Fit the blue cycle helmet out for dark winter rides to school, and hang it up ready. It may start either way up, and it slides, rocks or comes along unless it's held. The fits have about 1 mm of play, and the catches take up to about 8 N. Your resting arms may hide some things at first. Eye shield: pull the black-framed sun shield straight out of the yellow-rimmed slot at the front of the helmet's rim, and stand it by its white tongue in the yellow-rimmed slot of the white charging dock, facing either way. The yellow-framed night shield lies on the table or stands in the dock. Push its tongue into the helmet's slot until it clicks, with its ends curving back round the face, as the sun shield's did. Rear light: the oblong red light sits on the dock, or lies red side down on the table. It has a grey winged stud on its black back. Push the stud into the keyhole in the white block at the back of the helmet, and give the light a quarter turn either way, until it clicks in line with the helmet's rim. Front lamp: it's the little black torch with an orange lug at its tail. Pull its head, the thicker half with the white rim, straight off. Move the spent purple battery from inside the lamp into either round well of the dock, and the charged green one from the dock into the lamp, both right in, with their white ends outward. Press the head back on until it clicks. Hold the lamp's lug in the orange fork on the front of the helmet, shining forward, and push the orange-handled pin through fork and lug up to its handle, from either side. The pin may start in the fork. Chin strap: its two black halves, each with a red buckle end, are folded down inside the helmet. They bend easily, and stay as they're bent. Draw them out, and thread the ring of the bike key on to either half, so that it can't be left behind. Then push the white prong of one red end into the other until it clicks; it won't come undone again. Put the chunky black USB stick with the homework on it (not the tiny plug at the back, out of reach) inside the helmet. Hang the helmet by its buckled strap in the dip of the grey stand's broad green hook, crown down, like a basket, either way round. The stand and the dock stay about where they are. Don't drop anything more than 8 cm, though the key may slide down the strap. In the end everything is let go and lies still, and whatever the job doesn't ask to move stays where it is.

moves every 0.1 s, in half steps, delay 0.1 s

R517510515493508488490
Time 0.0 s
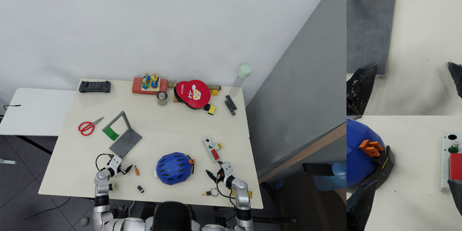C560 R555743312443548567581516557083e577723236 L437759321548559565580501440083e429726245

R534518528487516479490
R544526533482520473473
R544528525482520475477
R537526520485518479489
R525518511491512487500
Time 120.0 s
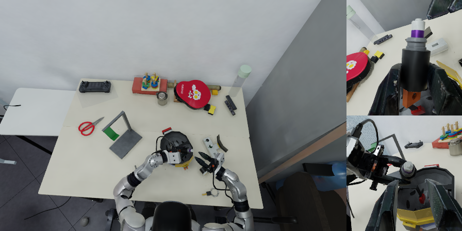C560 R531713317421502561557536574032e578721244 L519719324588528538521549415028e445721276

R504492504
R504492504
R504494502
R502496502
hold
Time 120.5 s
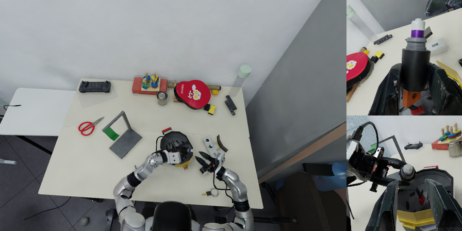C560 R531711317421501561557535574032e578721244 L519719324588528538521549415028e445721276

hold
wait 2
R486498507502500502500
R477496513502502502500
R473498516
R477500511502502500500
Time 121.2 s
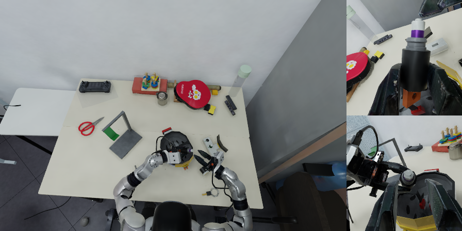C560 R529710319422499562558535573032e577721246 L519719324588528538521549415028e445721276

R479502509
R480502507
R483502509
R483502509
R485502511
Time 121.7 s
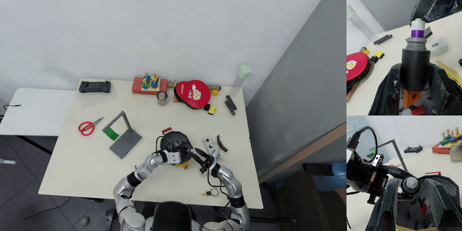C560 R525710321422499562558535574032e575722249 L519719324588528538521549415028e445721276

R490504507
R494506502500502500474
R496504500500502500474
R496502500500500500487
R496502500500498500494
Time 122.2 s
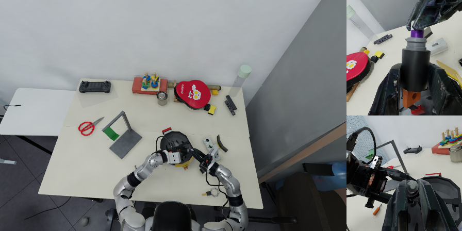C560 R524710322422499563559535573013e574723250 L519719324588528538521549415028e445721276

R496502500502500498494
R496502498500500498494
hold
hold
hold
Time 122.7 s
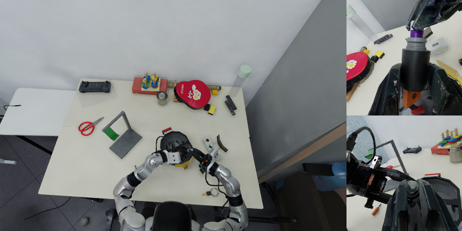C560 R524710323423499563559534573013e575722250 L519719324588528538521549415028e445721276

hold
R510490495
R521480491
R539462488
R549452485
R546468495494510494490
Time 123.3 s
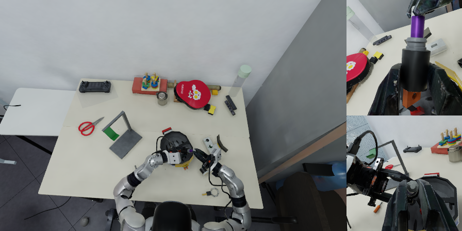C560 R529706320422500563559534573013e577719249 L520719324589527537520549415028e445721276

R538486506487520485490
R533502518483528479490
R532506524481528477490
R534518534481528477490
R537528540479530477490
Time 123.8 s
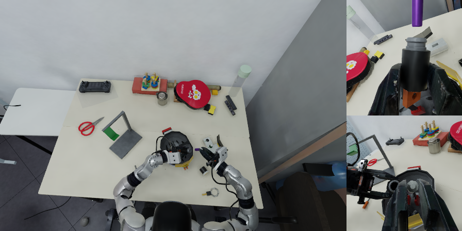C560 R536706324436521574576531558013e580712250 L519719324588528538521549415028e445721276

R539546548477530477490
R541552554476530475490
R533540540483522483490
R533544540485520485490
R535550548485522485490
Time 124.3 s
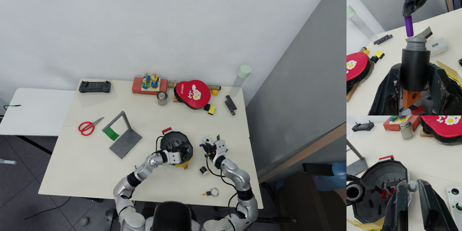C560 R541715332453541578588526539013e579709258 L519719324588528538521549415028e445721276

R533544550487520483490
R537550550487522483490
R539556552487522481490
R537556552487522481490
R539556552485522479490
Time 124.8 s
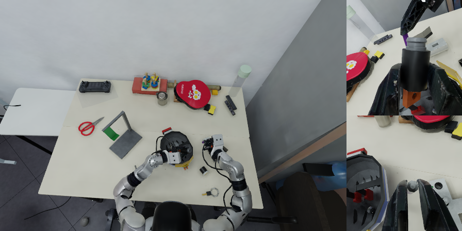C560 R547727343470555578595517525013e574708265 L519719324588528538521549415028e445721276

R541558550485522479490
R539556546487522481490
R539550540489520483490
R532536534491516485490
R530528528493514486490
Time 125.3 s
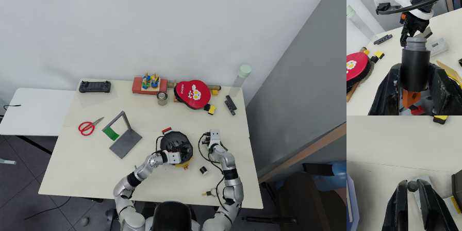C560 R552740351487567574599507511013e567707273 L519719324588528538521549415028e445721276

R525520522495512488490
R519514519495510490490
R515508517497508490490
R513500513500504494490
R511500509
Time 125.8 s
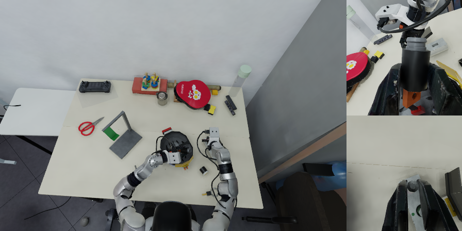C560 R555745354496571570600502505013e562706277 L519719324588528538521549415028e445721276

R505500510
R503502510506500498490
R502508508
R504502506
R502494508
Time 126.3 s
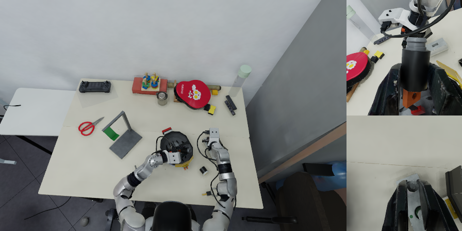C560 R555748354495571570600502505013e561707277 L519719324588528538521549415028e445721276

R502492508
R502490508
R502490508
R502488508
R500490506
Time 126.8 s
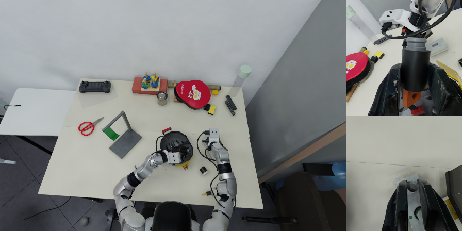C560 R556748354496571571600501505013e561707277 L519719324588528538521549415028e445721276

R500492504
R500496502
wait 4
R502506502
R502514502
R502518502
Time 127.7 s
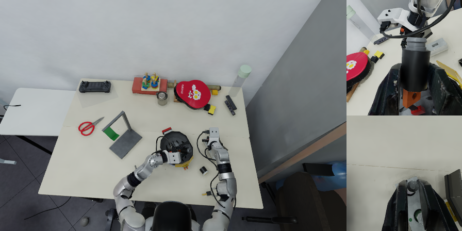C560 R556748355496570572600500505013e561707277 L519719324588528538521549415028e445721276

R500520500
R502524498
R502526496
R502522496
R502524496
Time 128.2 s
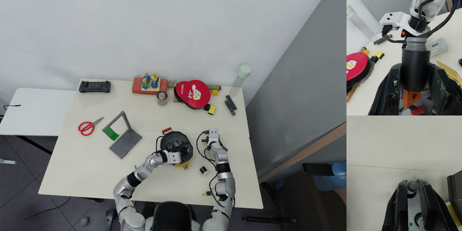C560 R556749356496568573600501505013e560708278 L519719324588528538521549415028e445721276

R502532494
R502534492494502498490
R501534486492502498490
R503534484490500499490
R501534482490500499490
